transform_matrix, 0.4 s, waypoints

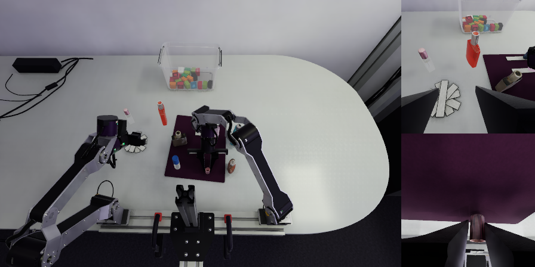R 191 -54 26, -71 0 -70, -1 -100 1, 18. L 283 238 172, 70 -11 -70, -17 -99 -2, 50. Camera -135 -35 884, 50 1 -86, 0 -100 -1
right matrix: 0.702 -0.009 -0.712 0.191 -0.012 -1.000 0.001 -0.054 -0.712 0.008 -0.702 0.026; gripper: 0.018
left matrix: 0.693 -0.170 0.701 0.283 -0.132 -0.985 -0.109 0.238 0.709 -0.017 -0.705 0.172; gripper: 0.050

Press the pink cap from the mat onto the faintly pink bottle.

right matrix: 0.706 -0.011 -0.708 0.192 -0.010 -1.000 0.005 -0.054 -0.708 0.004 -0.706 0.044; gripper: 0.000
